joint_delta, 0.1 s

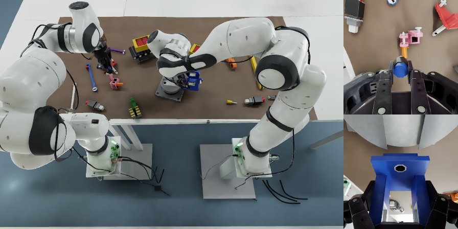R joints 30 12 25 -114 -19 98 -19, 317 -67 93, -6 -50 -87, 99 -12 1, 76. L joints -3 -38 -11 -150 -8 112 -88, 333 345 181, -2 -1 -100, 99 -13 -2, 24. Camera -294 6 982, 42 2 -91, 1 -100 -2

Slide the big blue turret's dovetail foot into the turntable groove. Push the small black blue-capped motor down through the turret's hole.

R504523499522496491508460 L500500500500500500500476
